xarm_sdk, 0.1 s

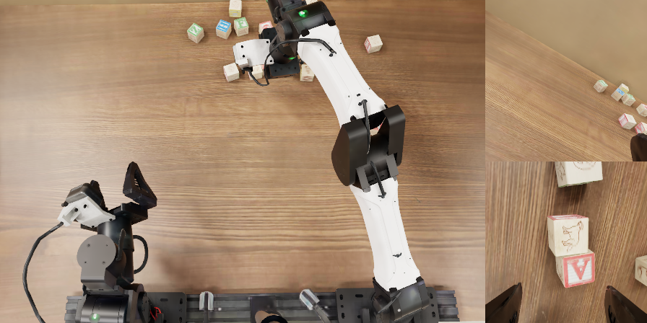R 534 -33 76, 26 22 -94, 94 17 30, 52. L 238 273 169, 98 15 -15, 20 -87 45, 91. Camera 29 33 893, 31 0 -95, -2 -100 -1
right.set_servo_cartesian([533.5, -33.1, 76.3, 162.3, -9.6, 103.2])
right.set_gripper_position(488)
left.set_servo_cartesian([237.9, 272.7, 169.4, 108.9, -61.4, 82.0])
left.set_gripper_position(850)

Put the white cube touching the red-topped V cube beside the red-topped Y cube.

right.set_servo_cartesian([529.3, -21.2, 77.6, 162.5, -10.7, 104.4])
right.set_gripper_position(493)
